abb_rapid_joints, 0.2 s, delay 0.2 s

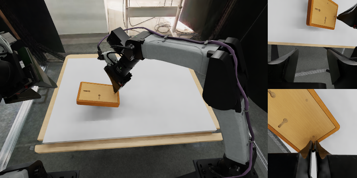R joints 44 128 111 -48 -19 0, 325 75 99, 6 51 -86, 76 -59 -29, 6. L joints 8 59 69 -67 20 -19, 219 271 250, 55 -28 -79, 21 -87 45, 60. Camera -42 44 574, 61 -8 -79, -8 -100 4
T_ROB_R: MoveAbsJ [43.7,128.4,111.4,-48.5,-19.1,-0.5], vmax, fine, tool0;
T_ROB_R: g_MoveTo 6.1;
T_ROB_L: MoveAbsJ [7.8,59.2,69.2,-67.4,20.1,-18.7], vmax, fine, tool0;
T_ROB_L: g_MoveTo 60.1;

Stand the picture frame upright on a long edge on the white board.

T_ROB_R: MoveAbsJ [39.5,131.1,118.9,-44.9,-34.5,15.0], vmax, fine, tool0;
T_ROB_R: g_MoveTo 0.4;
T_ROB_L: MoveAbsJ [-0.5,49.1,39.7,-28.8,25.6,-52.5], vmax, fine, tool0;
